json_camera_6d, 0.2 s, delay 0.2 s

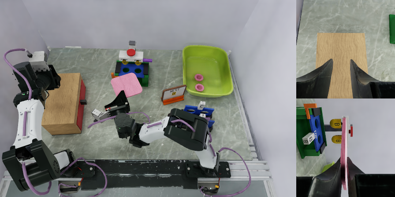R -120 -21 891, -33 -82 47, 3 -50 -86, 6. L -414 -91 883, -1 -53 85, 100 -7 -3, 31. Camera 946, 4 -51 -86
{"right": {"position": [-0.120, -0.021, 0.891], "rotation": [-0.943, 0.271, -0.195, 0.034, -0.505, -0.863], "gripper": 0.006}, "left": {"position": [-0.414, -0.091, 0.883], "rotation": [-0.072, -0.846, -0.529, 0.997, -0.069, -0.025], "gripper": 0.031}}

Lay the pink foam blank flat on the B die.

{"right": {"position": [-0.134, -0.028, 0.954], "rotation": [-0.998, -0.065, 0.004, 0.032, -0.545, -0.838], "gripper": 0.000}, "left": {"position": [-0.414, -0.091, 0.882], "rotation": [-0.071, -0.845, -0.530, 0.997, -0.068, -0.025], "gripper": 0.030}}
